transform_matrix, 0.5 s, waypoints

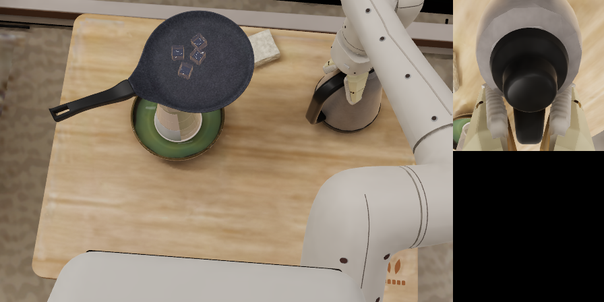R 650 -214 176, -7 8 -99, -79 -61 1, 64. Camera 147 -27 1333, 29 2 -96, 7 -100 0
matrix: 0.609 -0.790 -0.070 0.650 -0.786 -0.613 0.078 -0.214 -0.105 0.007 -0.994 0.176; gripper: 0.064

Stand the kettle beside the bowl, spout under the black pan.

matrix: 0.608 -0.791 -0.071 0.649 -0.787 -0.612 0.079 -0.215 -0.106 0.007 -0.994 0.175; gripper: 0.065
